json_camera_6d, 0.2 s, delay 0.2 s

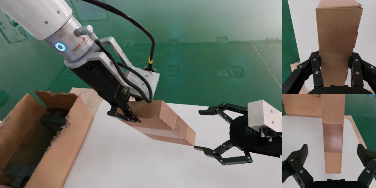R 151 96 397, -76 6 65, 30 -84 44, 95. L -3 53 424, 42 53 73, -31 84 -44, 45. Camera 700, -11 -64 -76
{"right": {"position": [0.151, 0.096, 0.397], "rotation": [-0.574, -0.531, -0.624, 0.304, -0.845, 0.440], "gripper": 0.095}, "left": {"position": [-0.003, 0.053, 0.424], "rotation": [0.852, 0.038, -0.521, -0.307, 0.844, -0.440], "gripper": 0.045}}

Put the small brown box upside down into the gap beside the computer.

{"right": {"position": [0.133, 0.098, 0.415], "rotation": [-0.574, -0.531, -0.624, 0.305, -0.845, 0.438], "gripper": 0.089}, "left": {"position": [-0.002, 0.053, 0.424], "rotation": [0.852, 0.039, -0.522, -0.307, 0.845, -0.438], "gripper": 0.000}}
